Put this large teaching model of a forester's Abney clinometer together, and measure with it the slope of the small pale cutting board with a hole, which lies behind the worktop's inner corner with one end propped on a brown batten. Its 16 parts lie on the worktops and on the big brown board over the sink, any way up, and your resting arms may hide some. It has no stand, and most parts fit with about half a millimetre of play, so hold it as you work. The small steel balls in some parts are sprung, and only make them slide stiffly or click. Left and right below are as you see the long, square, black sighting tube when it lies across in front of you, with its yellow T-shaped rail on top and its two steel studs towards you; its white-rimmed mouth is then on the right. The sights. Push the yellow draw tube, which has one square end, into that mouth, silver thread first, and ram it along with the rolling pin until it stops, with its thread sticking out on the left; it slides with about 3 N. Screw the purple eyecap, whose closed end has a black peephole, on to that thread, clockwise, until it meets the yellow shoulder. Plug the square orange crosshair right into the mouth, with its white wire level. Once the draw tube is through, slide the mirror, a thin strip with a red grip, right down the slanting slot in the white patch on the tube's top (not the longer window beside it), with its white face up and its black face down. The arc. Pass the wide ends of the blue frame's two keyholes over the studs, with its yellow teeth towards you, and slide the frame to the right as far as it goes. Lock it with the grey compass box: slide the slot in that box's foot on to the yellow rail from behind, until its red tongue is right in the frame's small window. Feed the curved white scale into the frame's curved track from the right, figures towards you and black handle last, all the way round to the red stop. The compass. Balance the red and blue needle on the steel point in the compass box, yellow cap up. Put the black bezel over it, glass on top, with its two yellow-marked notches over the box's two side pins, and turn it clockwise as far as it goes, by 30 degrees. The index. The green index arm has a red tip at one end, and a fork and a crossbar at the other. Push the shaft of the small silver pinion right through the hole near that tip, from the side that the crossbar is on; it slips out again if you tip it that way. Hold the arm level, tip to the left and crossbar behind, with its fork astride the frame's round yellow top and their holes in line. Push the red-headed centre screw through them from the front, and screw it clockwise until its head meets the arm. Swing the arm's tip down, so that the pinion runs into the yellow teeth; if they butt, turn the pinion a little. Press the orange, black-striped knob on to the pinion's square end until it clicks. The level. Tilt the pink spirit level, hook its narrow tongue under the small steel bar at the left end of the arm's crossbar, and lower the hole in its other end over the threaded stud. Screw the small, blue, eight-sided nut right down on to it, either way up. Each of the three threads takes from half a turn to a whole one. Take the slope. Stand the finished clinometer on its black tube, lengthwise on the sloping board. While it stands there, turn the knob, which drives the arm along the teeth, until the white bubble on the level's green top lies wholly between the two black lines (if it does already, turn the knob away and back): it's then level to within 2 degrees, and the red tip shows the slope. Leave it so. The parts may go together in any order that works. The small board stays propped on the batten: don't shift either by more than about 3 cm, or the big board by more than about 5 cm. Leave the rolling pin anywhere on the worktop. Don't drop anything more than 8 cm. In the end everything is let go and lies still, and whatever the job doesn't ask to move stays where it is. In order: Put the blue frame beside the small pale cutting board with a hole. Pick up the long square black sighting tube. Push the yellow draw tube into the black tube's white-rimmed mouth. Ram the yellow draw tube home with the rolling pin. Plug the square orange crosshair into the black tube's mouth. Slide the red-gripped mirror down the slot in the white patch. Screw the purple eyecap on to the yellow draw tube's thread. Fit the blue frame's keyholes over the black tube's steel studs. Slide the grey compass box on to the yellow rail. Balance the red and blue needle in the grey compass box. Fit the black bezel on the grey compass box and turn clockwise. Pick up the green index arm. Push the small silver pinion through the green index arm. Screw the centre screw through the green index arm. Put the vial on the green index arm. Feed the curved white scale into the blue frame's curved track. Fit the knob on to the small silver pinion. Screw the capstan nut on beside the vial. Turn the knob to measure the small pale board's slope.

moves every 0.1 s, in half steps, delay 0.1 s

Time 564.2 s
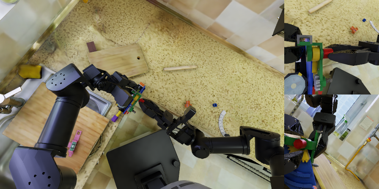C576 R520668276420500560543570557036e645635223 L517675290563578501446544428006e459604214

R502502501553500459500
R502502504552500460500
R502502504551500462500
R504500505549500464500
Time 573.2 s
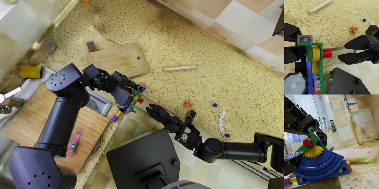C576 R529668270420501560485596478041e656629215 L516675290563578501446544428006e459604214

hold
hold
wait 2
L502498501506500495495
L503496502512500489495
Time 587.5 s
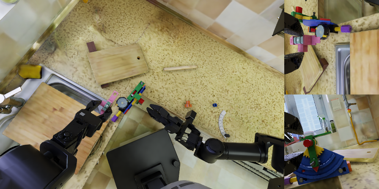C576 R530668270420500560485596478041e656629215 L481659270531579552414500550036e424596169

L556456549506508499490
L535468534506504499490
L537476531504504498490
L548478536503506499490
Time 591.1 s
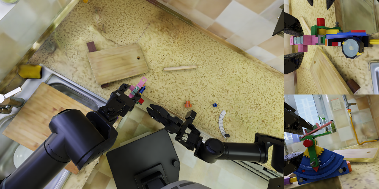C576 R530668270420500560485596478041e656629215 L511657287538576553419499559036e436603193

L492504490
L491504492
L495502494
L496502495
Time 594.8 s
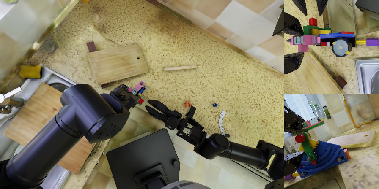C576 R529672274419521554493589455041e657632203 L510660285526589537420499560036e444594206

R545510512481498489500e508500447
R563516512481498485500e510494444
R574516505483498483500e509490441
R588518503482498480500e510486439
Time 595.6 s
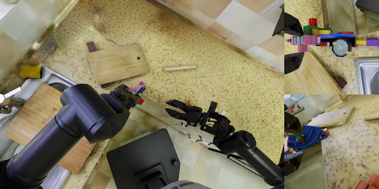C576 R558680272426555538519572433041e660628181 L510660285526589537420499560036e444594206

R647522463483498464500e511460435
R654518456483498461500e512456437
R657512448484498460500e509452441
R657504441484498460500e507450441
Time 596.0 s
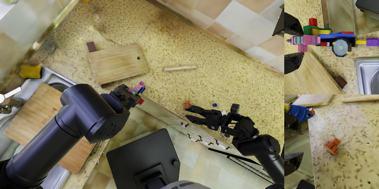C576 R586685263442577528538555426041e662620169 L510660285526589537420499560036e444594206

R658498434482498459500e506448446
R655490434482498459500e504448452
R648482434482498459500e502450458
R636476436484500460500e500452461
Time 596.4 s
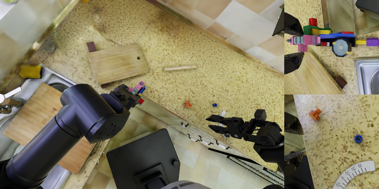C576 R617684249466593515553532421041e663611159 L510660285526589537420499560036e444594206

R621470440486500464500e499454466
R606468445486498468500e498458472
R591468453488498472500e499464477
R572472462490500479500e498470482
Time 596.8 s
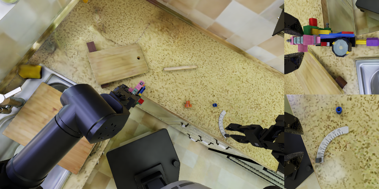C576 R640679237490599504559509420041e663602153 L510660285526589537420499560036e444594206

R552478470494500484500e497478486
R531486483497500491500e498486492
R513494492e499494497
R504498498
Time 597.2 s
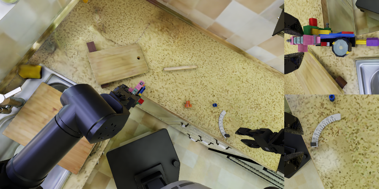C576 R649675232500600501560501420041e663598150 L510660285526589537420499560036e444594206

hold
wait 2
L500500500500500500514
L500500500500500500513
L500500500500500500512
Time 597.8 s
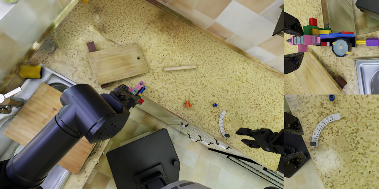C576 R649675232500600500560500420041e663598150 L510660285526589537420499560043e444594206

L500500500500500500505
hold
hold
hold
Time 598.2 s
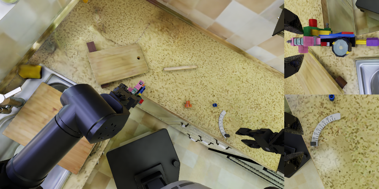C576 R649675232500600500560500420041e663598150 L510660285526589537420499560047e444594206

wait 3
R500512500500500500494 L498492496
R501524498498500499494 L497484493
R498530499500498500495e518468513 L495480494
R496524502e523452516 L495482497e492474497
R503526492 L493482493e487472494
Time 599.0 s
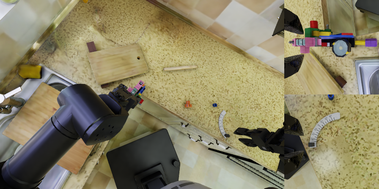C576 R649679233500600501560501420036e664596151 L509658284526589537420499560047e443593205

R501528496 L489482488
R501530498e513484516 L490482486
R499530502e515482520 L492480487503502499500
R501530496 L492480490
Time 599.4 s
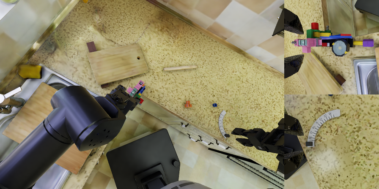C576 R650684232500600501561501420035e666592153 L508654282526589537420499560047e441589203

R499530497 L491488484505500496500e477490474
R500530500 L491498477506500495500e467498463
R499530502 L487508469506500495500
R499530502500498500500e509504516 L490508469508502496500
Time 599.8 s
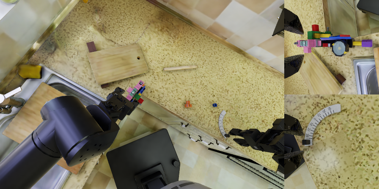C576 R650690231500600500561500421035e667592155 L506652278529587541420499560047e436588198

R496520502e507500515 L494506477505502496500
R497514501 L495508479506500495500
R499510502 L495512479507500493500
R499510502 L492518473507502493500
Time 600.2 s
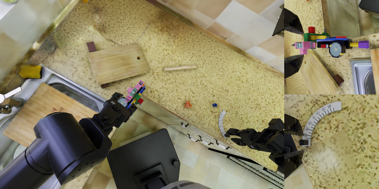C576 R650694231500600500561500421035e668592157 L504654274532584545420498560047e431591190

R498510503 L494518474509502494500
R498512503 L495518472509500494500
R499512504 L495518472507500493500
R499508504 L496512481503500495500
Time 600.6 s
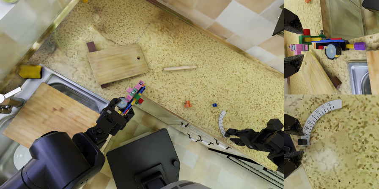C576 R650696231500600500561499421035e668593157 L503657269536579550421498561047e427594180

R498504503 L497516483503500495500
R498504503 L499518484506502495500
R498506503 L496524478506500495500
R499506504 L498524479506500495500
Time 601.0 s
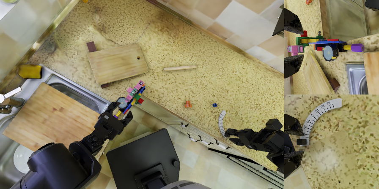C576 R650697231500600500561499421035e668593158 L502660267539575553421498561047e425596173

R499504504 L499524480503500495500
R499502504 L498520482502500497500
R498502503500500500464 L502516489501502498479
R498502503500500500464 L502518497501502498479
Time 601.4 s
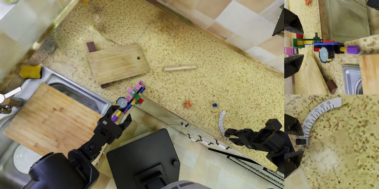C576 R650698231500600500561500421026e669593158 L502664264541572555421498561044e424598167

R498500503500500500474 L504518501501500498483
R499500502500500500487 L503518499500498500494
R500500500500500500487 L504516501
R500500500500500500487 L506512502
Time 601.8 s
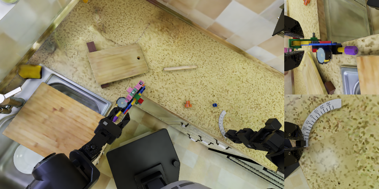C576 R650698232500600500561500421013e669594158 L502666264541572556421498561027e424599166

L504512501
L503510502
L503510502501502498500
L504510501
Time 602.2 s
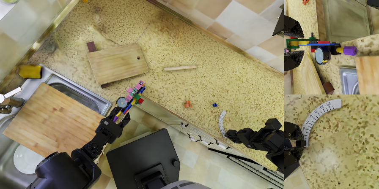C576 R650698232500600500561500421013e669594158 L503668264542572556421498561027e424600167

L501510498
L500508500
L502506501
L503508502
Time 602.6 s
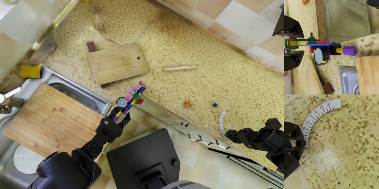C576 R650698232500600500561500421013e669594158 L503669265542571556421498561027e424601167

L506510502
L503510502
L504510501
L505508503
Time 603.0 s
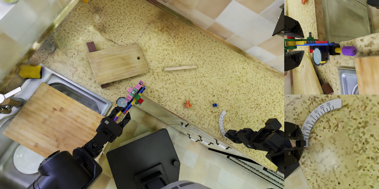C576 R650698232500600500561500421013e669594158 L503671265542571556421498561027e425601167

L506508502
L503506502
L503504499
hold
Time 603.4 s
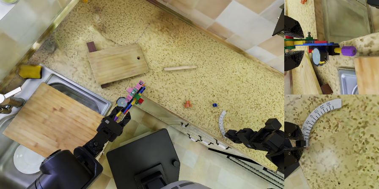C576 R650698232500600500561500421013e669594158 L503672265542571556421498561027e425602168

hold
hold
hold
hold
hold
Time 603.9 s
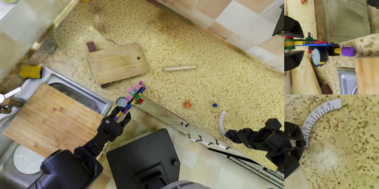C576 R650698232500600500561500421013e669593158 L504672265542571556421498561027e425602168

hold
R500488500 L504506505500498500491
R500476500 L508514510498498499491
R500470500 L511518512498500499493
R500470500 L508516513
R499470504502500501490 L509516511
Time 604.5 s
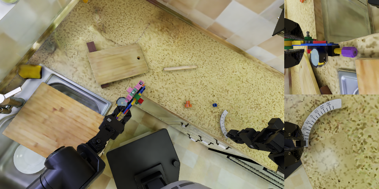C576 R650693232500600500561500421013e668592157 L505675268542571556421499561019e426604170

R496472509505500503490 L508514510
R495472511506500502490 L508514510
R495472511506500502490 L508514510
R495472511505498503490 L508514510498498499500
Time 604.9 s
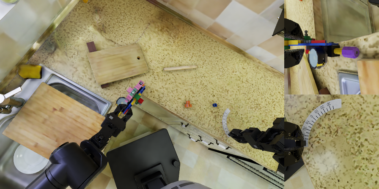C576 R649688234499600503561503421013e668591155 L506677270542571556421499561019e427606173

R496474509505500503490 L508514510
R493478517508500503490 L506510509
R488484521509500504490 L504508505
R486484524511498505490 L502508504
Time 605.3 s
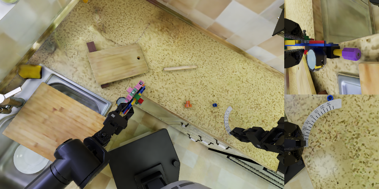C576 R648683237496600507561508421013e667590154 L508679271542571556420500560019e429607175

R486484524511498505490 L504508505
R487484525511500505490 L504508505
R486484524510500507490 L503506507
R489486519508500506490 L502506504
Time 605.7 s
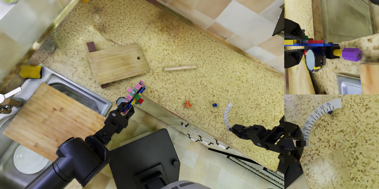C576 R645681241492599514561516423013e666591153 L509681272542571556420500560019e429608176

R491488520509500504490 L501504503
R489488524511500505490 L501504503
R485486526511500505490 L501504503
R487484525511500505490 L502504501
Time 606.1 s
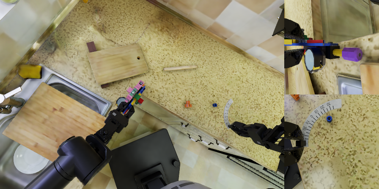C576 R642678246489597520561523424013e665593152 L509681273542571556420499560019e430609177

R486484527513500506490 L501504503
R487486525513500506490
R490488522509498504490
R488488521509498504490 L500502500500500500480
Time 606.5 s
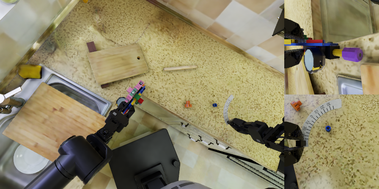C576 R640676251485595528560531426013e665595152 L509682273542571556420499560019e430609177

R487486525511500505490 L500502500500500500480
R487486525511500505490 L500500500500500500487
R486486524511500505490 L500500500500500500495
R486486524510500507490 L500500500500500500495
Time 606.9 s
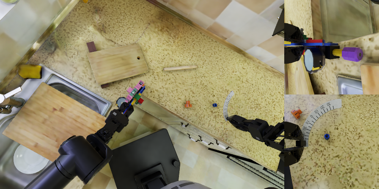C576 R637673255482592534559538429013e664597152 L509682273542571556420499560006e430609177

R486486524510500507490 L500500500500500500495
R488488521511498505490
R488490521511498505490
R488490521510500507490
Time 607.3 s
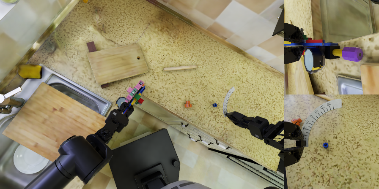C576 R634671260478588541557546432013e664599152 L509682273542571556420499560006e430609177

R486488524510500507490
R486486524511500505490
R486486524511500505490
R486486524511500505490
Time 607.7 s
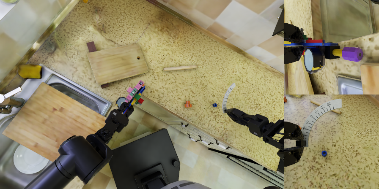C576 R632668265474584547556553436013e663601152 L509682273542571556420499560006e430609177

R488488521508500506490
R488488521508500506490
R489488524511500505490
R487488525511500505490
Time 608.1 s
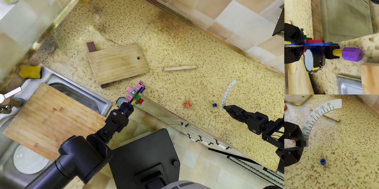C576 R629666269471580552554559440013e662604153 L509682273542571556420499560006e430609177

R487488525510500507490
R487488525510500507490
R486486524511500505490
R488488521511500505490
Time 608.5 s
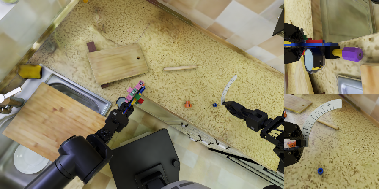C576 R626664274467575558551565444013e662607154 L509682273542571556420499560006e430609177

R488488521511500505490
R487488523510500507490
R486488524510500507490
R487488525511500505490
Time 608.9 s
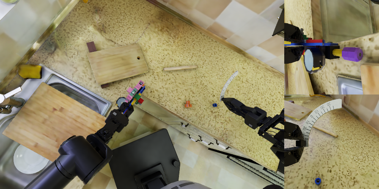C576 R624661279464569563549571450013e661610154 L509682273542571556420499560006e430609177

R486486524511500505490
R486486524510500507490
R490488522508500506490
R490488522509500504490
